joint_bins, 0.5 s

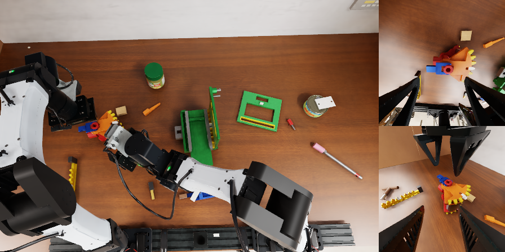R joints 62 117 69 22 0 0, 275 251 124, 44 79 -43, 87 -49 -1, 61. L joints 16 106 92 -75 2 3, 338 346 144, 4 -4 -100, 24 -97 5, 78. Camera 67 31 785, 36 0 -93, -2 -100 -1

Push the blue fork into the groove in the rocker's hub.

128 128 128 128 128 128 163 128 128 122 134 128 128 206
